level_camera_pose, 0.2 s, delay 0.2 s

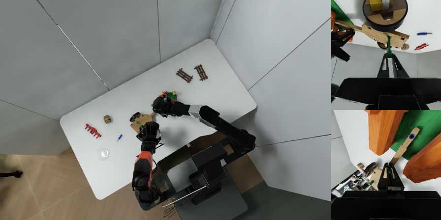R -67 1412 313, -53 84 13, 77 54 -34, 0. L -142 1334 197, -40 76 52, -71 10 -69, 11. Camera 1462, 0 98 22, 100 0 0
R483853328447584513577554466000 L465833299460576552429510431011

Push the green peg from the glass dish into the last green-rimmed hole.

R484854328448584513578553466000 L465837299461576552429510431000
